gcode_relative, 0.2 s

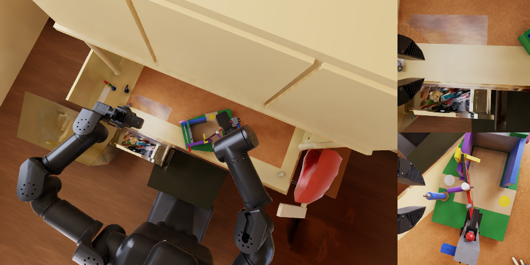R 520 -68 189, 0 0 -100, 75 -66 0, 33. L 449 424 137, 5 -7 -100, -100 -1 -5, 28. Camera 413 46 1126, 11 4 -99, 38 -93 0

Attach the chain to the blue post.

T1 G91 G1 X0.0 Y0.0 Z0.0 A0.0 B0.0 C0.0 S33.8
T2 G91 G1 X0.2 Y10.7 Z-2.0 A1.1 B-0.6 C-2.4 S27.8
